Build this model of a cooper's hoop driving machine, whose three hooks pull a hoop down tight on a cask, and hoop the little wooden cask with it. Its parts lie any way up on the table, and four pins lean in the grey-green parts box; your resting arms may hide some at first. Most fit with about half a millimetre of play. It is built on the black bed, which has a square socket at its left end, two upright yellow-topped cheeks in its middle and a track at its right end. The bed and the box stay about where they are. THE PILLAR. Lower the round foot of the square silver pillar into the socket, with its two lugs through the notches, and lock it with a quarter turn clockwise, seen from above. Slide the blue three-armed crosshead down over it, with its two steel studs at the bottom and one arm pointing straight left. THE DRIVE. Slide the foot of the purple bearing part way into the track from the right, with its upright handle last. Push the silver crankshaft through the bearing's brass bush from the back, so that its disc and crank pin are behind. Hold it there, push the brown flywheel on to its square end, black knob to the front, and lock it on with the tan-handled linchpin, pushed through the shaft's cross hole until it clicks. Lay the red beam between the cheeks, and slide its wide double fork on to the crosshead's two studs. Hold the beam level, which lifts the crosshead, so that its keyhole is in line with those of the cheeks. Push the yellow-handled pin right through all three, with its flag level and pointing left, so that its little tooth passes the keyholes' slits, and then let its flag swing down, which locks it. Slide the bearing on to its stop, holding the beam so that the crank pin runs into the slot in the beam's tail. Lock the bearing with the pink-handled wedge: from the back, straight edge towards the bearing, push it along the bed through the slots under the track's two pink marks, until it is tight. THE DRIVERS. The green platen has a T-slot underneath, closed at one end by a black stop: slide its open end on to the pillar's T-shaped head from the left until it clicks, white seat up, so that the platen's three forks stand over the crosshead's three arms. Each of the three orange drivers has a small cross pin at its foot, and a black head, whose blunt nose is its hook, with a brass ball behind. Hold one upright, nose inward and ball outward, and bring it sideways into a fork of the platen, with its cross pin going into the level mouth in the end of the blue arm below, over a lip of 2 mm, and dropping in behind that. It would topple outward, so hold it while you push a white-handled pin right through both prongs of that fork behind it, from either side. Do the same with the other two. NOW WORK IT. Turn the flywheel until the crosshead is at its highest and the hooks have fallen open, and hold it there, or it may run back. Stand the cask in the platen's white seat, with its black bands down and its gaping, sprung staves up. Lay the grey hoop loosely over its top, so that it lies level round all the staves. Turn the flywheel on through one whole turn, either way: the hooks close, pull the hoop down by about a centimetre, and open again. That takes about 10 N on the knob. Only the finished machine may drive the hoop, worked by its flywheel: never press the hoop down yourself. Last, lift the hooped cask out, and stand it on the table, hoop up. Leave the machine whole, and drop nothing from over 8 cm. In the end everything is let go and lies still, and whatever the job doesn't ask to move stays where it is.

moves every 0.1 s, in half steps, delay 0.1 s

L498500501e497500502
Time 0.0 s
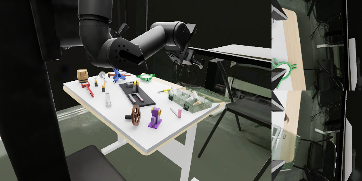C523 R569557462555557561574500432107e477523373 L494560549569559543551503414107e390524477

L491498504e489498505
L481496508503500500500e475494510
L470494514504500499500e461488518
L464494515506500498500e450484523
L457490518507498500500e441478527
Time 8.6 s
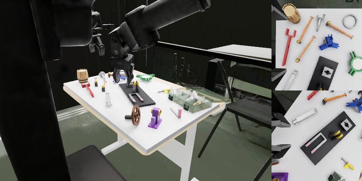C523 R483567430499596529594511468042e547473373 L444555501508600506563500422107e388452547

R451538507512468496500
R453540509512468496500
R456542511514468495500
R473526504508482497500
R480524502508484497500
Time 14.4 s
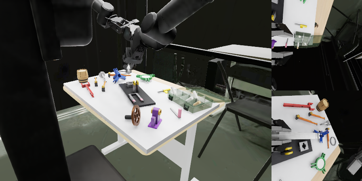C523 R488560466475571566597515521021e550466383 L511535504574549454529415456038e407453549

R555464550513502505490
R555466550512502504490
R555468550512504504490
R555466550513502505490
R555468547511502505490
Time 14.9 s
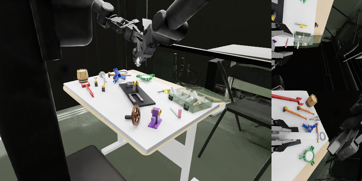C523 R501552478473563573596517521021e551462382 L511535504574549454529415456038e407453549

R555468547511504505490
R547470545512502504490
R543472540511502502490
R540472540511504502490 L495504489
R542470539511506502490 L490504483
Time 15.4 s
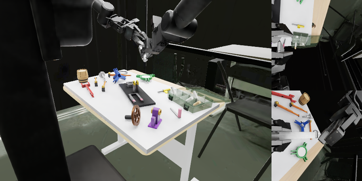C523 R510548486468556576595522524021e551461382 L513534507576548457529415455038e407453549

R542468539512506499490 L487506478496504505500
R542466539512506499490 L484508474496506505500
R538466537512506499480 L483508473495506503500
R535466536510508498479 L482510471493506505500
R533466536510506498478 L483510468493506505500
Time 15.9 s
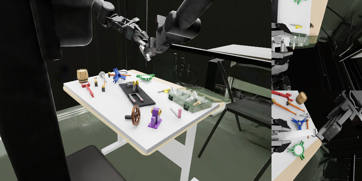C523 R514547489467554578594523524023e551461383 L514533509577549458529416455038e407452549

R533464536512506499490 L481510467493506505500
R534462537512506499490 L481510467493508505500
R529464534512506499490 L481510467495508506500
R524466530510506498490 L482510464495508506500
R518470526509506499490 L482508464493506505500
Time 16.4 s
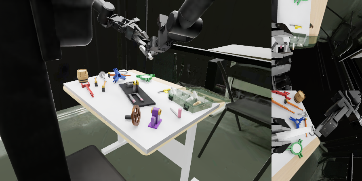C523 R518544493468551580595523523019e551461384 L513534507575549456529415455038e407452549

R503494505502500499488 L496504498
hold
hold
R500500500 L500500500
hold
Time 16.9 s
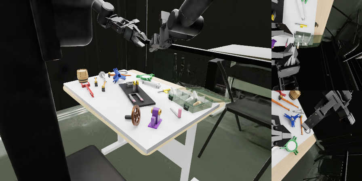C523 R520541495470549582595521522000e551461384 L512535504574549454529415456038e408453549

hold
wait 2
R514510475493500497500 L500516503493494510500
R529520450487500495500 L501530504485488520500
R529516458489502495500 L504524502487492516500
R527514459489500495500 L504518502489492512500
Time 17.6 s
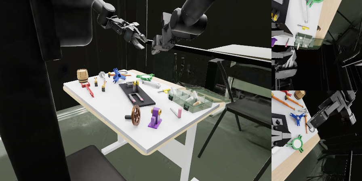C523 R522544490470554579595521522000e551459381 L511538504573552455538415463038e409453549

R532520448487500495500 L503522505488490514500
R542522441484502494500 L502526503487490516500
R526512460490500497500 L504516502493494510500
R525512463490500497500 L504516502493492510500
R530520449487500495500 L504522502489488515500
